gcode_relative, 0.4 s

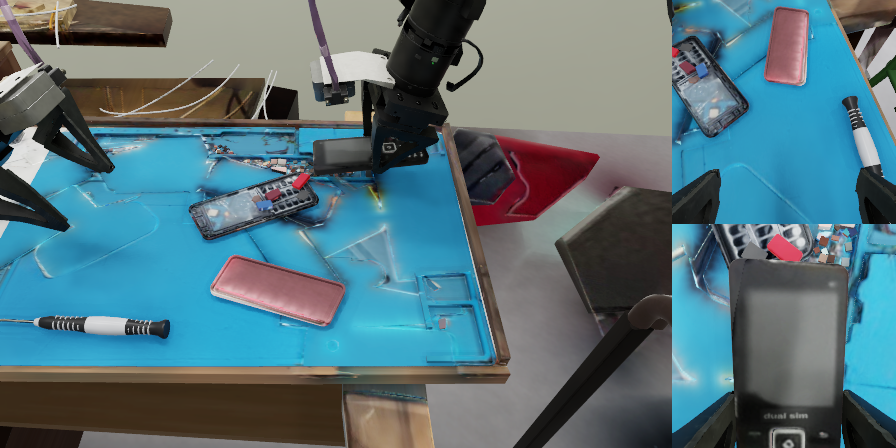R 389 -57 55, -7 31 -95, 99 16 -2, 53. L 256 218 99, -14 -75 -64, -99 16 2, 71. Camera -62 -29 429, 66 2 -75, 5 -100 2

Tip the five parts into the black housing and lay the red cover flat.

T1 G91 G1 X0.0 Y-0.1 Z0.4 A0.0 B0.0 C0.0 S45.5
T2 G91 G1 X-0.2 Y0.0 Z-0.3 A0.0 B0.0 C0.0 S71.8
